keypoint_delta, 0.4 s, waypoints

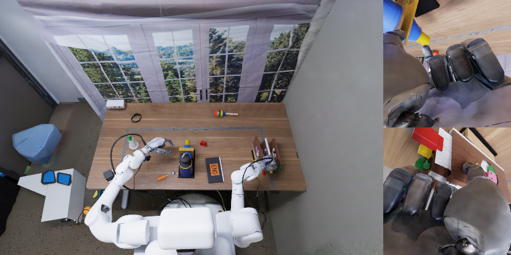R 428 1318 561, -3 95 31, -100 -1 -6, 10, tips -39 -159 223, -38 -176 223, -17 -149 123, 4 -150 118, 19 -160 112. L -159 1283 633, 57 82 -1, 1 0 100, 34, tips -70 138 224, -69 181 224, -35 144 125, -13 145 122, 3 153 113. Camera 1442, -2 85 53, 100 2 0

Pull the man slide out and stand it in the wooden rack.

R503501498492499498512500500t500500500i500500500 L500500500500500504500500495t500500500i500500500
